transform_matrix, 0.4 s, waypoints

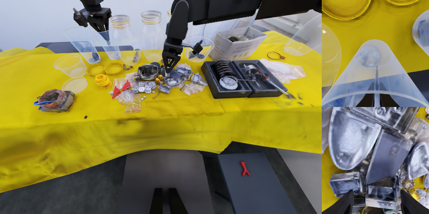R 560 -6 37, -22 16 -96, -97 11 23, 54. L 707 279 90, 1 1 -100, 15 99 1, 6. Base. Camera 215 26 289, 50 0 -87, 0 -100 -1
right matrix: -0.140 -0.966 -0.216 0.560 -0.981 0.106 0.164 -0.006 -0.136 0.235 -0.963 0.037; gripper: 0.054
left matrix: -0.988 0.152 0.008 0.707 0.152 0.988 0.008 0.279 -0.007 0.009 -1.000 0.090; gripper: 0.006
base: 0.000 0.000 0.000

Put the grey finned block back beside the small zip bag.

right matrix: -0.134 -0.968 -0.213 0.558 -0.982 0.101 0.157 -0.006 -0.131 0.231 -0.964 0.036; gripper: 0.036
left matrix: -0.988 0.154 0.006 0.705 0.154 0.988 0.008 0.280 -0.005 0.008 -1.000 0.088; gripper: 0.017
